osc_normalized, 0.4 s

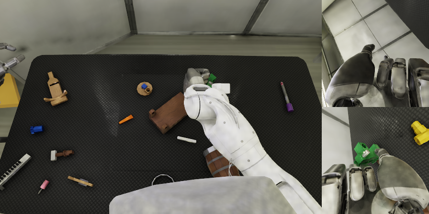R 603 -103 76, 51 -59 -62, -76 -65 -1, 42, tips -44 -72 201, -41 -122 201, -18 -77 99, 1 -78 93, 19 -85 82. L 585 478 259, 61 -67 -42, 63 73 -26, 51, tips -52 69 199, -52 131 200, -21 74 101, -1 77 95, 18 83 84. Camera 176 52 786, 42 0 -91, 1 -100 0

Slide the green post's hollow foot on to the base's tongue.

[-0.017, 0.022, 0.000, 0.004, 0.002, 0.003, 1.00, 0.000, 0.000, 0.000, 0.000, 0.000, 0.000, 0.000, 0.000, 0.000, 0.000, 0.000, 0.000, 0.000, 0.000, 0.000, 0.000, 0.000, 0.000, 0.000, 0.000, 0.000, -0.05, 0.000, 0.000, 0.000, 0.000, 0.000, 0.000, 0.000, 0.000, 0.000, 0.000, 0.000, 0.000, 0.000, 0.000, 0.000]
